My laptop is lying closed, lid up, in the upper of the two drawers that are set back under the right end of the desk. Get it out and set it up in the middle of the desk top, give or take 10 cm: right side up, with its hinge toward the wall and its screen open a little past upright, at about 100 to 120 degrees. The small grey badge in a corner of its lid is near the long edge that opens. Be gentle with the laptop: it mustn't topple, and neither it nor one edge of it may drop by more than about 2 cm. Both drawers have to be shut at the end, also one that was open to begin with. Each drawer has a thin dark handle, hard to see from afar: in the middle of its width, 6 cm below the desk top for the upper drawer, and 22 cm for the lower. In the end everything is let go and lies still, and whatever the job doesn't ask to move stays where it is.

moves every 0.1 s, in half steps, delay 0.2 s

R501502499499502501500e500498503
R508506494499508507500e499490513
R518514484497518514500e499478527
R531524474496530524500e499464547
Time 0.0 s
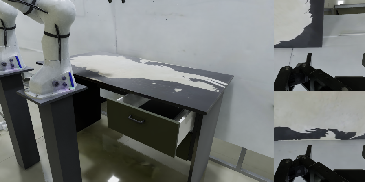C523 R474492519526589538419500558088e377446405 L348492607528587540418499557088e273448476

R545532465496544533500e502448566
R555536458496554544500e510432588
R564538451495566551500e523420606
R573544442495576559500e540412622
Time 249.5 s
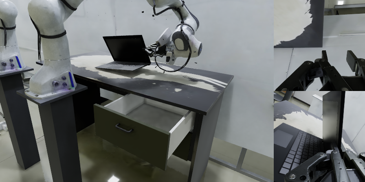C523 R511552536419512558548457576007e484465466 L348492607528587540418499558040e273448476

R524504521481502526493
R524506521481502526493
R524506521479502524493
R524506524479500524493
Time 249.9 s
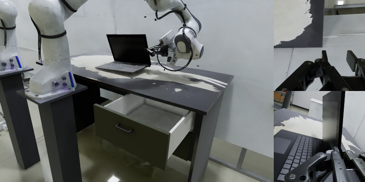C523 R514553539419509558554472580007e486471467 L348492607528587540418499558040e273448476

R524506524479500524493
R524506524481500523493
R523510522479500522493
R524512521479502522493
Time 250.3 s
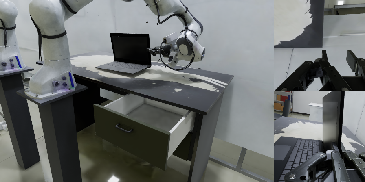C523 R517553542418505557556487582007e488477469 L348492607528587540418499558040e273448476

R524512521478502520493
R523512522478502520493
R523510525476500519493
R523510525476500519493
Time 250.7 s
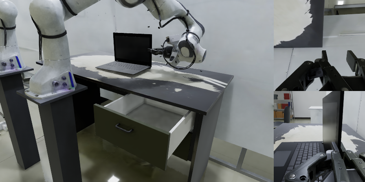C523 R520554545418503557557501582007e489482471 L348492607528587540418499558040e273448476

R523510525476500519493
R519510518482502513493
R517510517483502512493
R516510515483502512493
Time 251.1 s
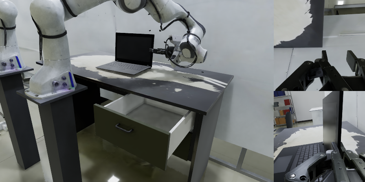C523 R522555548418502557556514581007e490487472 L348492607528587540418499558040e273448476

R516510515483502512493
R517510517483502512493
R516512518482502513493
R517512517483502512493
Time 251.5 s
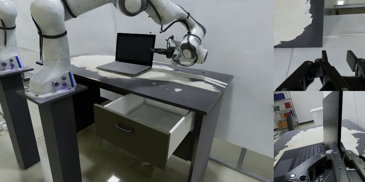C523 R524555550417502556555523580007e490490473 L348492607528587540418499558040e273448476

R513512513487502507493
R511510508492502506493
R509508506494502503493
R509508506494502503493
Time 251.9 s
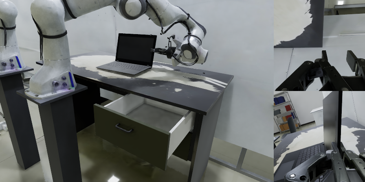C523 R525556552417502556554530579007e490493474 L348492607528587540418499558040e273448476

R509508506
R507508504
R507508504
R506508503
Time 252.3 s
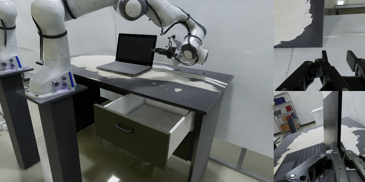C523 R525556552417502556554531579007e490494474 L348492607528587540418499558040e273448476

R506506503
R503506503
R503504503
R503504503
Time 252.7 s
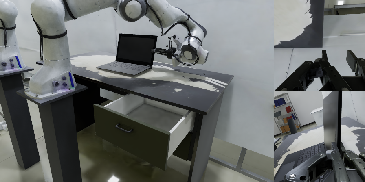C523 R526556552417501556553533578007e490495474 L348492607528587540418499558040e273448476

R503504503
R503506503
R504506501
R504508501501502499493
R506512500
R506512500501502501493
R506514497
R504512499
R503508497
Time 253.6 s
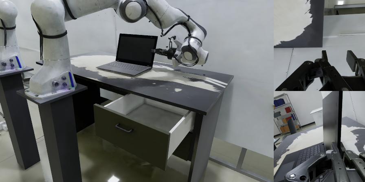C523 R526557552418501557554532578007e491496474 L348492607528587540418499558040e273448476

R500506497
R500504497
R499504496
R499502496
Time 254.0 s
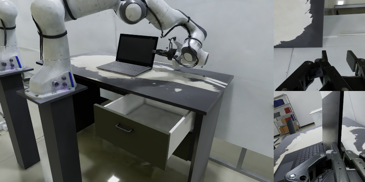C523 R527558552418501557554532578007e491498474 L348492607528587540418499558040e273448476

R499502496
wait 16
R499502499500498500540
R499502499500498500540
R499502499500498500540
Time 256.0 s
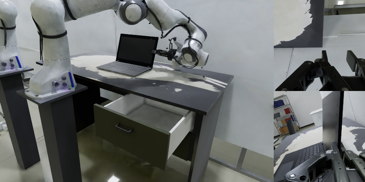C523 R527558552418500557554532577007e491498474 L348492607528587540418499558040e273448476

R497504500501498499540
R497504500501498499540
R496504501501498499537
R497504500501500499524
